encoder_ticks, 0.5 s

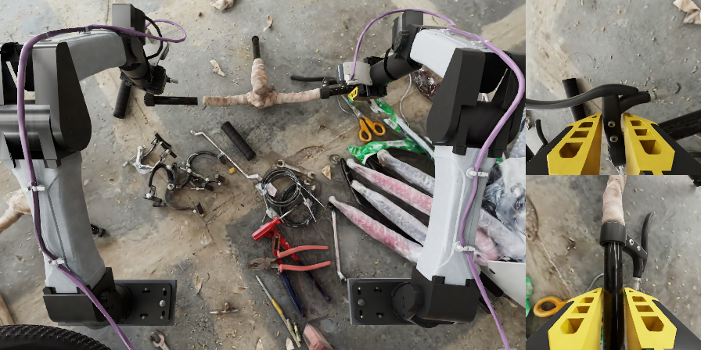R joints -6 158 118 -45 -27 -102, 517 -244 78, 12 45 -89, 98 9 18, 22. L joints 0 146 101 -29 -6 17, 520 288 101, 28 11 -95, -26 -95 -18, 22. Camera 84 -1 799, 26 0 -97, 0 -100 0
1985,3848,3395,1537,1739,888,22,2050,3704,3197,1717,1974,2246,22

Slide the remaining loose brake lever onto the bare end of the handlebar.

1985,3848,3395,1537,1739,888,0,2045,3702,3190,1733,1987,2259,0
